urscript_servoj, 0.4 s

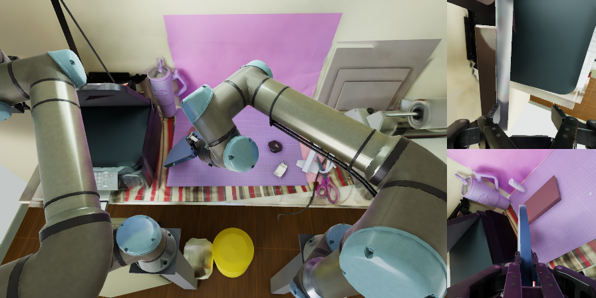R joints 139 -89 92 44 96 79, 250 147 308, 52 42 -74, -33 -70 -63, 16. L joints 114 -113 101 -107 -82 -73, 321 644 457, 36 33 -87, -90 -12 -41, 76. Camera -192 32 974, 55 4 -83, 5 -100 -2
servoj([2.4333, -1.5466, 1.6051, 0.7760, 1.6837, 1.3739]) # right
rq_move(207) # right
servoj([1.9959, -1.9652, 1.7603, -1.8648, -1.4234, -1.2792]) # left
rq_move(35) # left

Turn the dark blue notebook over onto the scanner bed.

servoj([2.4500, -1.6366, 1.7307, 0.5795, 1.7169, 1.5478]) # right
rq_move(254) # right
servoj([1.9802, -1.9312, 1.7158, -1.8566, -1.4214, -1.2958]) # left
rq_move(28) # left
